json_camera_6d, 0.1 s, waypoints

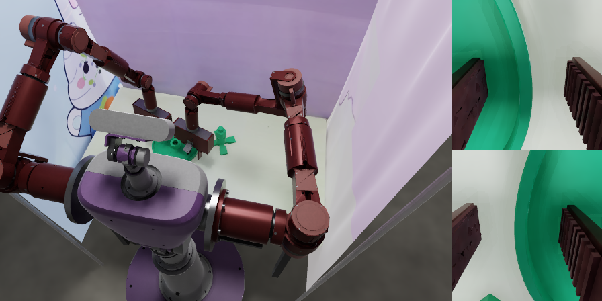R -131 12 1341, -4 60 80, -86 -42 28, 43. L -300 -68 1396, -5 61 79, -86 -43 28, 40. Camera 1152, 0 -55 -84
{"right": {"position": [-0.131, 0.012, 1.341], "rotation": [-0.505, 0.680, -0.532, -0.862, -0.425, 0.276], "gripper": 0.043}, "left": {"position": [-0.300, -0.068, 1.396], "rotation": [-0.513, 0.666, -0.542, -0.857, -0.433, 0.279], "gripper": 0.040}}

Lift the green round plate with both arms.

{"right": {"position": [-0.132, 0.011, 1.341], "rotation": [-0.502, 0.682, -0.532, -0.864, -0.422, 0.275], "gripper": 0.000}, "left": {"position": [-0.300, -0.069, 1.397], "rotation": [-0.507, 0.671, -0.540, -0.861, -0.427, 0.277], "gripper": 0.000}}
